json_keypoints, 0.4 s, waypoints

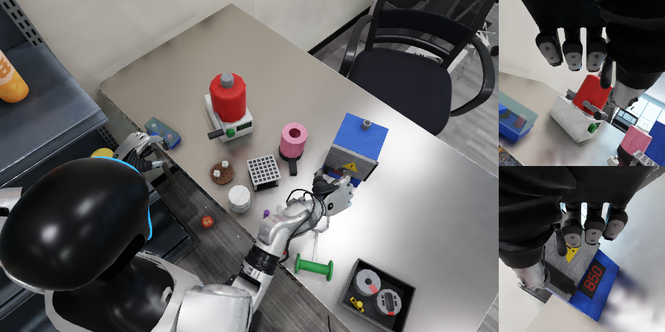R 363 -274 111, 91 32 -26, -33 94 1, 35, tips 10 -79 139, 10 -130 137, 15 -88 86, 26 -92 78, 38 -100 70. L 288 101 138, 32 -79 -52, 91 12 39, 19, tips 7 87 129, 6 123 129, 11 95 81, 26 99 78, 41 102 69. Camera 1 -184 781, 43 13 -89, 28 -96 0
{"right": {"points": [253.3, -312.6, 142.2, 371.8, -300.0, 111.1, 353.4, -247.8, 111.5], "thumb": [9.6, -78.6, 138.7], "index": [10.5, -129.9, 136.5], "middle": [14.9, -87.8, 85.6], "ring": [26.3, -92.4, 77.9], "little": [38.0, -100.1, 69.8]}, "left": {"points": [249.5, 195.8, 200.3, 306.2, 103.2, 145.7, 270.6, 98.5, 130.5], "thumb": [6.7, 87.3, 129.1], "index": [6.4, 122.6, 128.7], "middle": [11.1, 95.0, 81.1], "ring": [26.1, 99.1, 77.7], "little": [40.5, 102.4, 68.6]}}

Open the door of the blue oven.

{"right": {"points": [271.8, -307.3, 137.3, 389.8, -292.4, 106.1, 371.4, -242.0, 106.5], "little": [38.0, -100.1, 69.7]}, "left": {"points": [249.4, 195.9, 200.2, 307.1, 103.4, 146.0, 269.4, 98.4, 129.9], "thumb": [6.7, 87.7, 129.0], "index": [6.5, 122.2, 128.5]}}
